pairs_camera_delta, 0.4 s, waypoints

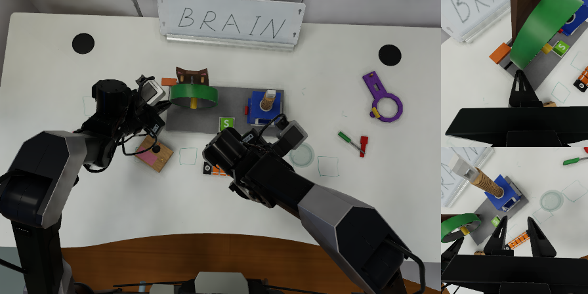R 101 -13 844, 26 -41 88, 67 73 14, 44. L -128 -101 918, 59 -37 72, 65 75 -14, 0. Camera 951, 0 -17 -99

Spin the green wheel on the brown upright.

R: position x=+40 y=+3 z=+4 rotation rx=-4.1 ry=-1.4 rz=+16.2 grip=+1 | L: position x=+4 y=-3 z=+5 rotation rx=+0.0 ry=-0.9 rz=-1.0
